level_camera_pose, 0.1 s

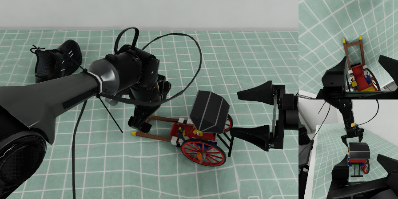R 191 395 289, -85 41 34, 37 -1 93, 93. L 13 499 361, 16 97 20, 44 -25 86, 88. Camera 577, 0 77 63, 100 -1 0
R548599322415541534537499593093 L503625340516597520544475586088

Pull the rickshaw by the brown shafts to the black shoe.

R548599322415541534537499593094 L503626339514598515531481593090
